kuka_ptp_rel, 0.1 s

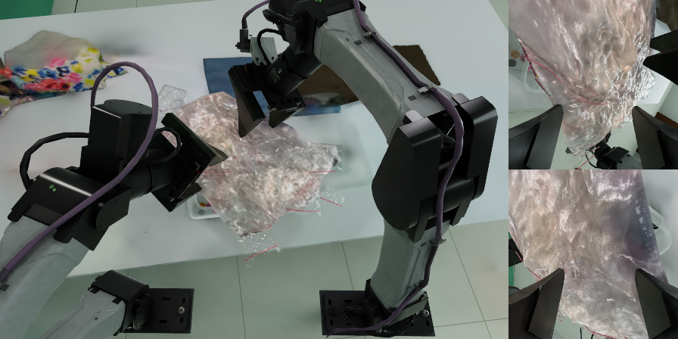R joints 23 114 105 -69 -32 -6, 326 1 170, -4 56 -83, 53 -69 -49, 79. L joints -21 51 46 -42 8 -65, 220 90 188, 59 -36 -72, 44 -61 66, 77. Camera -16 3 701, 42 1 -91, 1 -100 0

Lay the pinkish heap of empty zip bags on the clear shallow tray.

R: PTP_REL {A1 -0.86, A2 0.67, A3 0.65, A4 -0.49, A5 -0.35, A6 -1.03}
R: GRIP(87.0)
L: PTP_REL {A1 1.62, A2 -1.73, A3 -1.32, A4 -0.54, A5 1.46, A6 1.08}
L: GRIP(86.2)
